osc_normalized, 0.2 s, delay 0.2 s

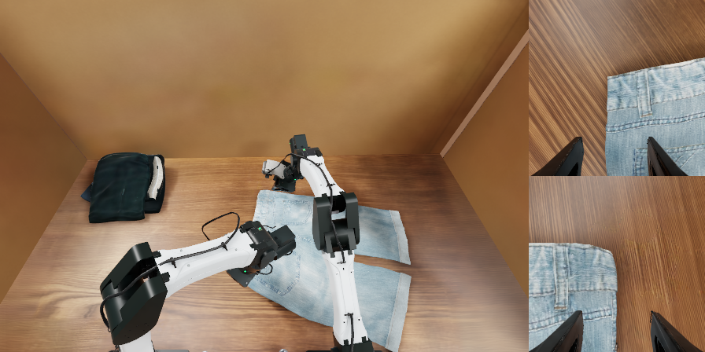R 551 -84 78, 24 53 -82, 97 -15 19, 42. L 227 20 100, 21 30 -93, 82 -57 0, 40. Camera -41 -67 838, 64 2 -77, 1 -100 -3

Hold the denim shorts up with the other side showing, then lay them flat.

[0.019, 0.053, -0.085, -0.001, 0.012, 0.002, 0.09, 0.004, 0.017, -0.084, -0.005, 0.002, 0.003, 0.14]
